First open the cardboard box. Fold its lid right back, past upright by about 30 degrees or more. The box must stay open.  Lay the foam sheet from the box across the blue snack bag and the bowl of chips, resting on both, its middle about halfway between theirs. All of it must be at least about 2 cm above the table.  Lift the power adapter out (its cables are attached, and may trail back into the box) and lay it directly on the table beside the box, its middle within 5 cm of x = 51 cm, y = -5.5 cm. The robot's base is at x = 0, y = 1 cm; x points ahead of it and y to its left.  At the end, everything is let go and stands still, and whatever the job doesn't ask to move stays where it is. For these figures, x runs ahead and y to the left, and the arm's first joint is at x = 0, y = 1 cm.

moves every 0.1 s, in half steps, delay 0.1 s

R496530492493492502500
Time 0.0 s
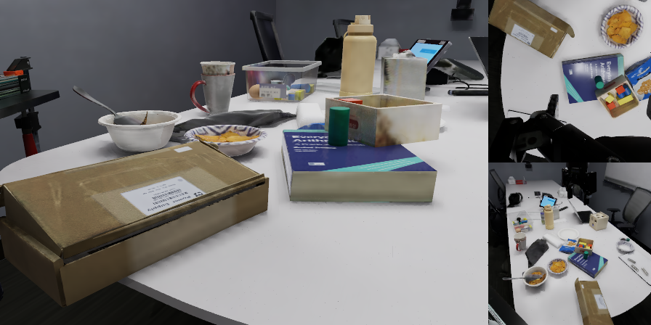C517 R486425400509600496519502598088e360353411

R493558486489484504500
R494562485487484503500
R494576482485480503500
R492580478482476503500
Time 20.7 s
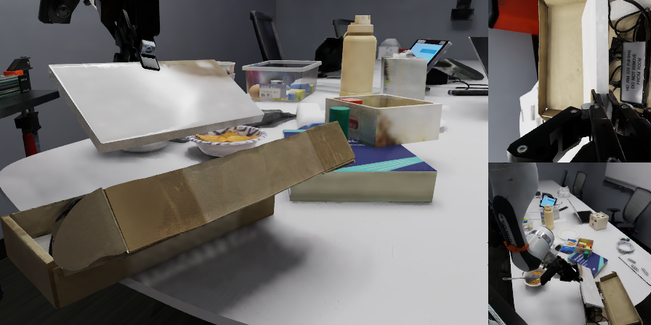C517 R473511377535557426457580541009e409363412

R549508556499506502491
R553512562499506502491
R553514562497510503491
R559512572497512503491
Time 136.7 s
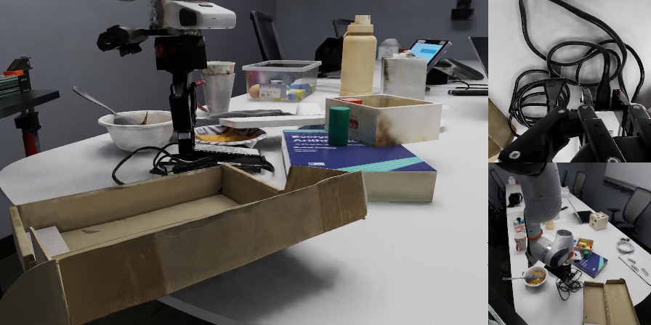C517 R478544409501600500497500600027e428379408

R512518502
R509512502
R506508502
hold
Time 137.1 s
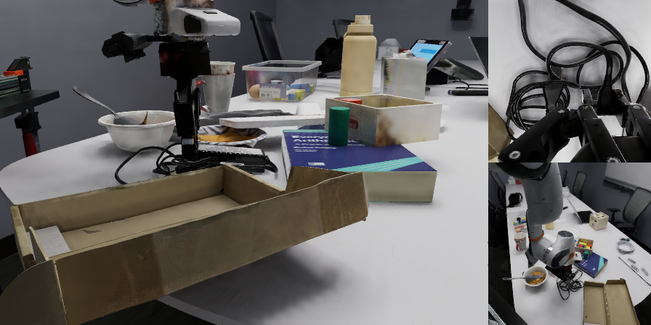C517 R479546409500600500497500600027e430381408

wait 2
R499496502
R499496502
R499496502
R499496502
R499496502
R499496502
R497496500
R498496499
R498496499
R503496500
R510496500
R513496500
R513496500
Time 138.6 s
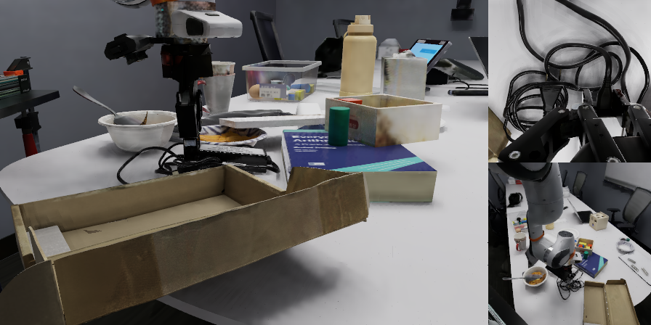C517 R480547409500600500498500600027e430382408

R508498499
R504498498
hold
R500482497
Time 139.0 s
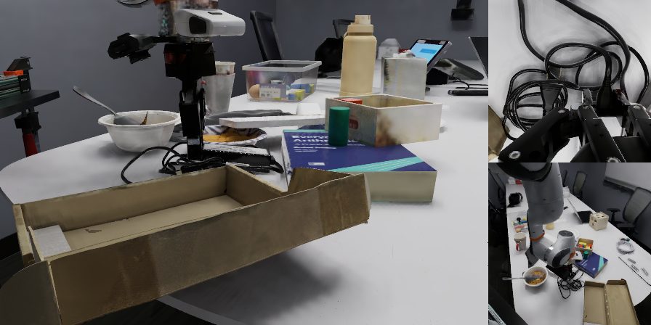C517 R481546409501600500498500600027e430382408

R497464497
R498432493
R499406489
R503410474500512500500
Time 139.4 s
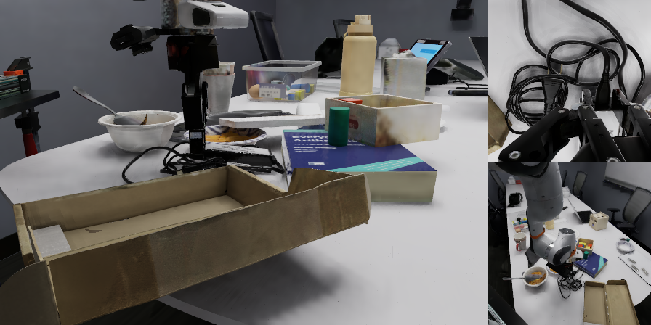C517 R482542409500600500498500600027e428379408

R502424463500524500500
R501454452500536500500
R502480447500544503500
R506496443500550503500
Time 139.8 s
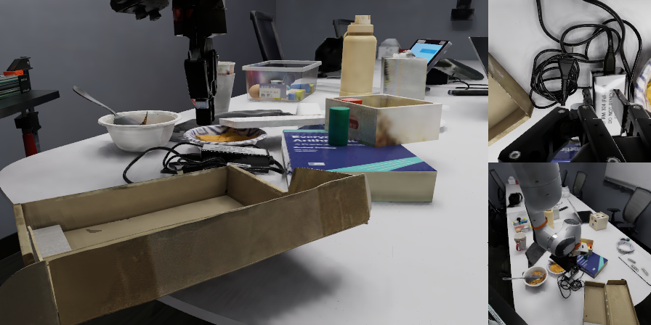C517 R486531404502600500511500599027e421372406

R515504437500552503500
R522508435499552502500
R526512434499552502500
R528516435500552503500
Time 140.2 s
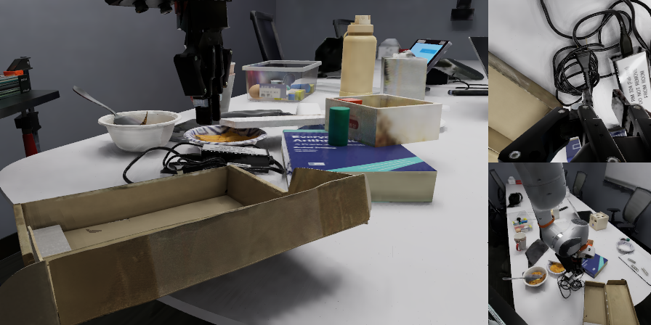C517 R488529396502600500537499593027e420372405

R529520436500552503500
R531522435500554503500
R531524435500554503500
R531524435499554504500
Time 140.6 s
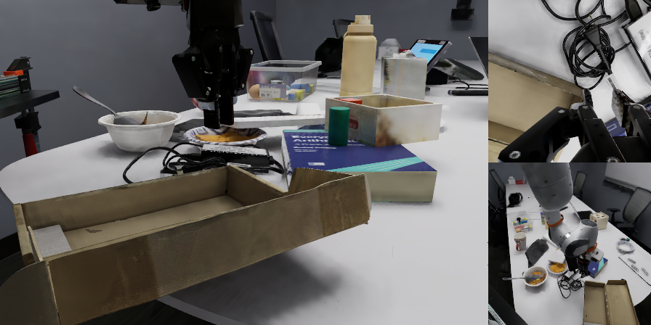C517 R493529387502600501561498579027e422374403

R529526436497552503500
R527534442497546503500
R524542449497540503500
R515558463497526503500
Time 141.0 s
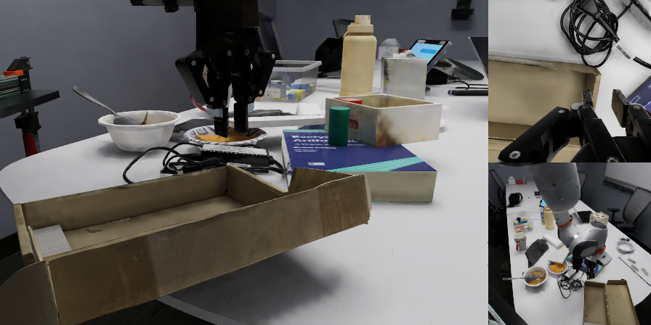C517 R497530379502600501580498561027e425377402

R509564476497514503500
R504566483497506503500
R504560485
R506552487
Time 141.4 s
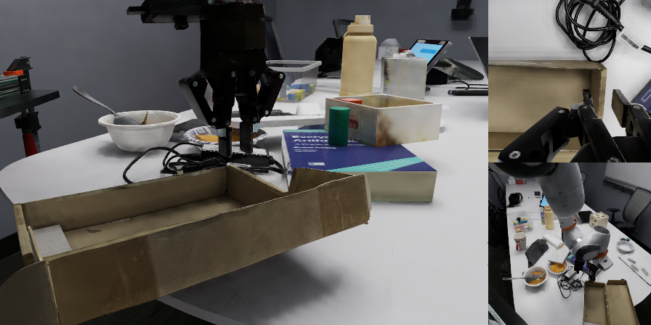C517 R498536377500600501584499554027e429381401

R506546487
R505542488
R505540491
R505538491
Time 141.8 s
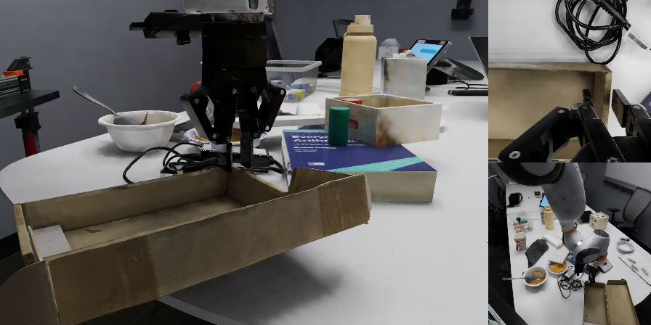C517 R498540376499600501585500553027e432385401

R505536491
R503530490
R503526490
R503522490
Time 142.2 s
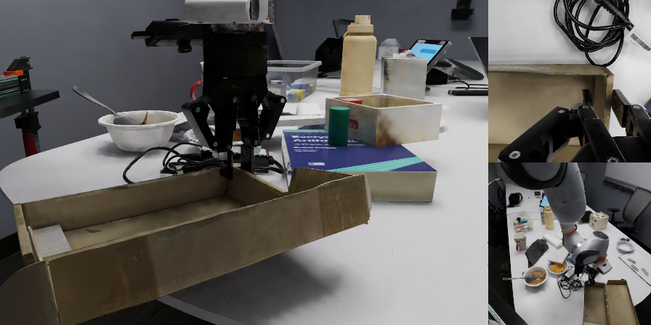C517 R498543376499600501585500553027e433386400

R503520490
R503520490
R502520491
R501518493
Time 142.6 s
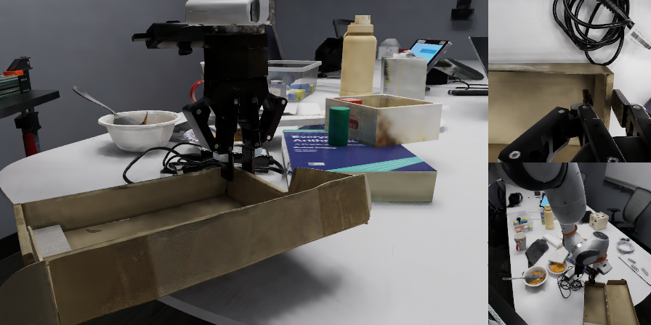C517 R498543376500600500585500553027e433387400

R499512494
R501506496
hold
hold
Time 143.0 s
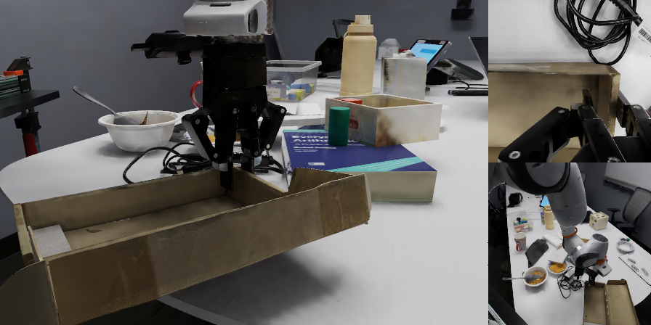C517 R498546375500600500585500553027e434389400

R500496500
hold
R499498502
R497498500
R497498500
R497498500
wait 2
R497498500500500500474
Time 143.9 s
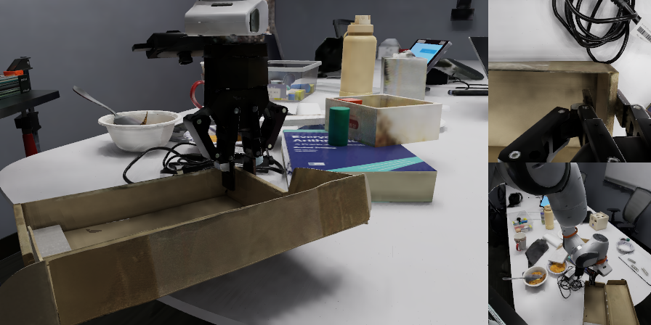C517 R499546375500600500585500553027e435389400

R497498500500500500474
R497498500500500500477
R497498500500500500486
R497498500500500500495
